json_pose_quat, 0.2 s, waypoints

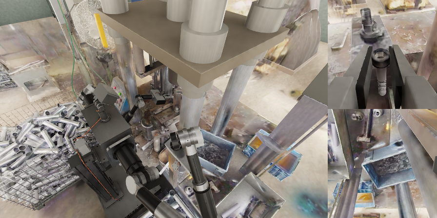R 179 -488 547, 29 1 -96, -1 100 1, 82. L 579 118 301, 92 -17 -34, -19 -98 -4, 12. Camera -87 -676 1238, 42 54 -73, 79 -61 0
{"right": {"position": [0.179, -0.488, 0.547], "rotation": [0.145, -0.005, 0.989, 0.005], "gripper": 0.082}, "left": {"position": [0.579, 0.118, 0.301], "rotation": [0.039, 0.814, -0.091, 0.572], "gripper": 0.012}}

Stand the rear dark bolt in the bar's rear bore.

{"left": {"position": [0.580, 0.100, 0.303], "rotation": [0.068, 0.824, -0.099, 0.553], "gripper": 0.000}}
